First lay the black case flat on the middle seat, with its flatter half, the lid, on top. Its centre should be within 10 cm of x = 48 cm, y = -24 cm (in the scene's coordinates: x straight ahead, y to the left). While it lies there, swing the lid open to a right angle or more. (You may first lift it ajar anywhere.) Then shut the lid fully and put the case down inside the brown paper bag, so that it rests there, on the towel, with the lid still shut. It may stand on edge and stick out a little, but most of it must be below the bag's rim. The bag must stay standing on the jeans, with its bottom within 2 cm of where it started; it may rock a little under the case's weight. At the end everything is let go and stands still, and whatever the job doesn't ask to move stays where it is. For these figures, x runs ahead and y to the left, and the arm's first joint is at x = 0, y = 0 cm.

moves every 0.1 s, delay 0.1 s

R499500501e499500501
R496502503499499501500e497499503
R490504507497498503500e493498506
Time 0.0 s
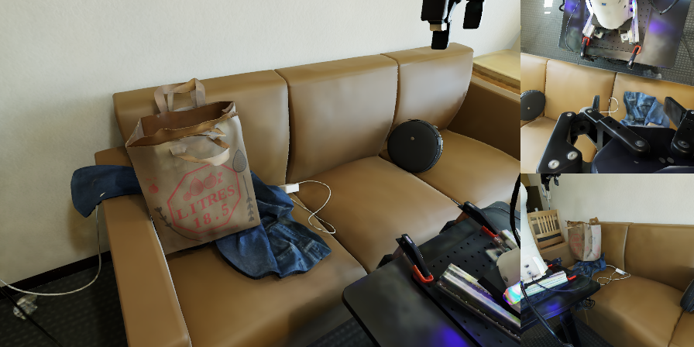C542 R572537359530595491424518438082e644465291

R483507512496496506500e488496511
R475509519494494509500e482495516
R469511525492492511500e477494521
R463512532490491513500e472493528
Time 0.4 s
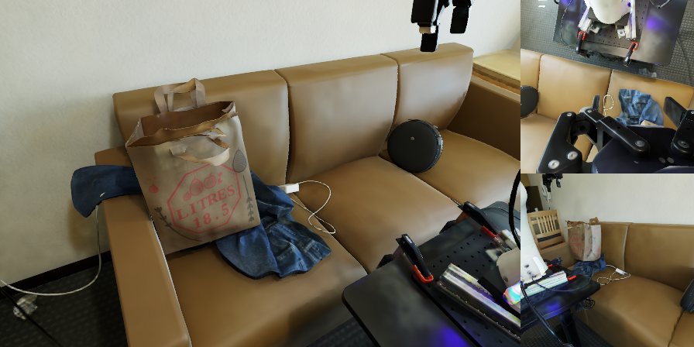C542 R568539362525596489425513435082e642464293

R458514538490490515500e469493534
R454516545490490518500e467494541
R452518552490489520500e467495547
R451519560491489523500e468497553
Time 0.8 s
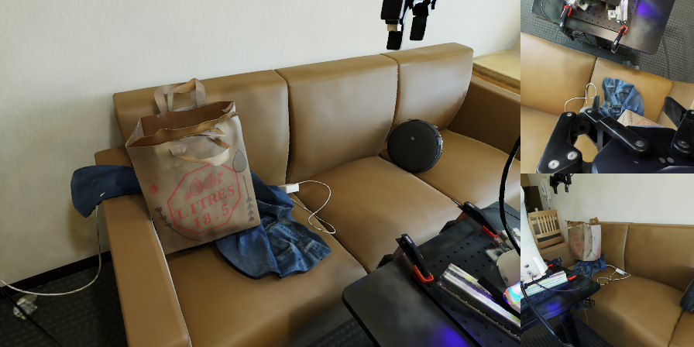C542 R558545372512598483431496428082e635462301

R451520568492489525500e470500559
R453521577494490527500e474503565
R457522586497491529500e478507570
R463523595500493530500e483511574
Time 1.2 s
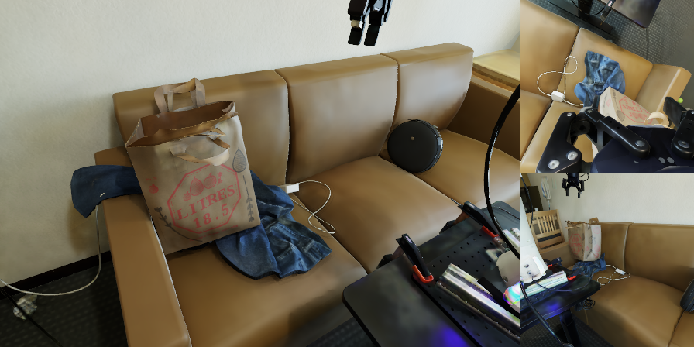C542 R546552391490597476441475423082e627462316

R471524604502495531500e489516576
R481525612506497531500e496521579
R492526619509500531500e504526580
R505526626512503531500e514531580
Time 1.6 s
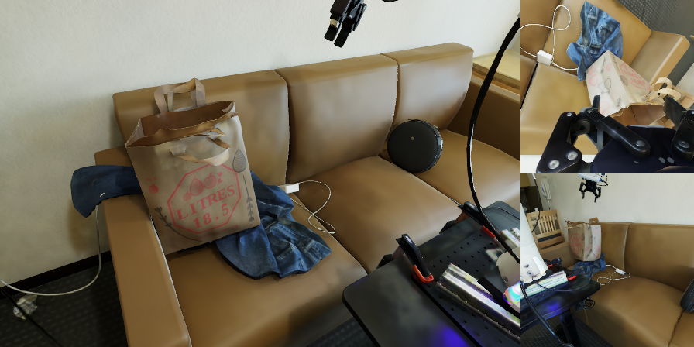C542 R540560421463590479453462420082e624466335

R520528630515506530500e522536579
R536531632518509528500e529541575
R552535631521512525500e536546571
R539525593515509517500e528535551
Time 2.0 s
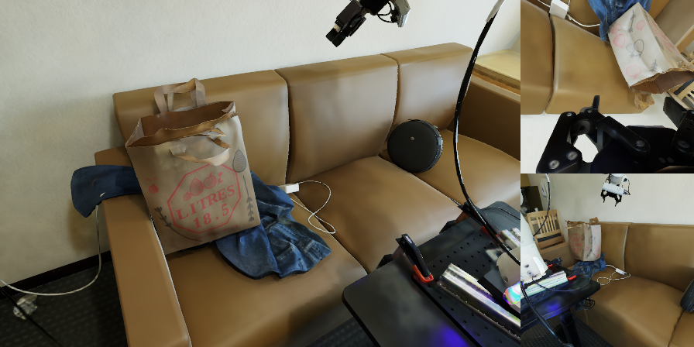C542 R549570458438578496457462418082e630475356

R550528591516511514500e532538546
R565531593519514512500e536542543
R590539600522519510500e544549542
R572532574516515508500e536539532
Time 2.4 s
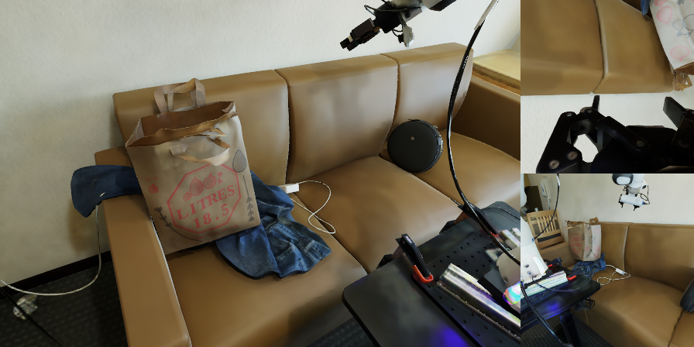C542 R569581485430569518450470419082e639485370

R586540569515516506500e541545530
R598546565516519503500e544549526
R619556563517523500500e550555523
R590543545512517500500e539544517
